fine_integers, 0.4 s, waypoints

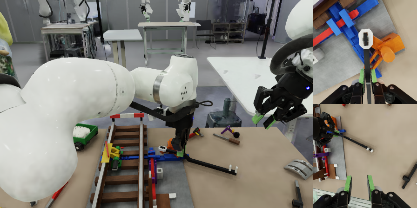R 441 -316 240, 22 39 -90, -1 -92 -40, 28. L 565 -113 45, -1 0 -100, 91 -42 -1, 10. Camera -108 -34 557, 90 1 -43, 1 -100 -1
44119,-31575,24047,-27152,807,-2924,2795,56475,-11313,4519,-26421,-16881,100,1023

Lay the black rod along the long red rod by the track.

44128,-31582,24072,-27152,807,-2920,2730,54513,-9848,4517,-29009,-12105,267,12
